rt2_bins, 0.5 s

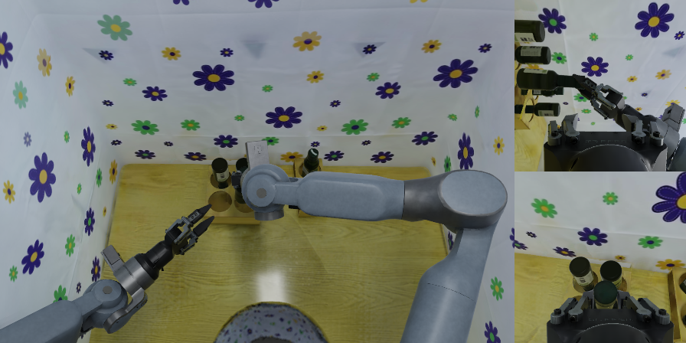R 545 51 229, 56 18 -81, 18 -98 -10, 31. L 413 129 280, 69 -72 0, 0 0 100, 65. Camera 9 7 1182, 50 1 -87, 0 -100 -1

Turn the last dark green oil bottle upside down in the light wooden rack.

0 112 91 146 198 136 122 255 128 128 128 128 128 128 93
